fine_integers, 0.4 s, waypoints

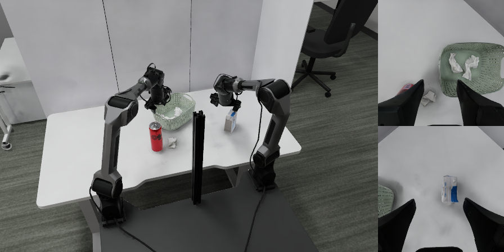R 335 -260 156, 40 -28 -87, -64 -77 -5, 84. L 408 54 159, 28 -4 -96, 52 -83 18, 56. Camera -672 180 1013, 72 -18 -67, -25 -97 0
33503,-25960,15638,27421,-10157,7301,8354,40781,5358,15888,28755,8597,3902,5586

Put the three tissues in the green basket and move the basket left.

32695,-27547,14913,26746,-10409,7137,8504,40850,4513,14859,28849,9028,3792,5545
